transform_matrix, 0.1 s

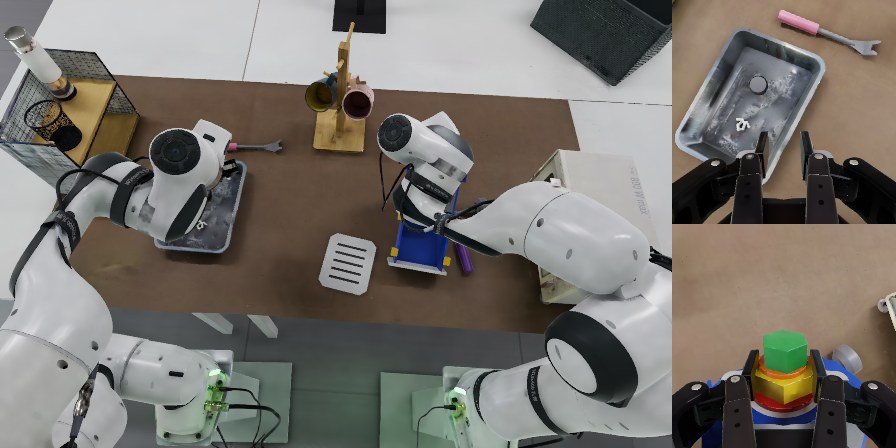R 550 -226 183, 40 -43 -81, -32 -89 32, 43. L 414 319 252, 40 18 -90, 43 -90 0, 30. Camera -40 12 1045, 41 1 -91, 6 -100 1
right matrix: 0.857 -0.321 0.403 0.550 -0.132 -0.893 -0.430 -0.226 0.498 0.316 -0.808 0.183; gripper: 0.043
left matrix: 0.811 0.428 0.399 0.414 0.386 -0.904 0.184 0.319 0.439 0.005 -0.898 0.252; gripper: 0.030

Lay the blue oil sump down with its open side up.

right matrix: 0.924 -0.276 0.266 0.579 -0.145 -0.894 -0.424 -0.227 0.355 0.353 -0.866 0.148; gripper: 0.004
left matrix: 0.811 0.428 0.399 0.414 0.386 -0.904 0.185 0.319 0.439 0.004 -0.898 0.252
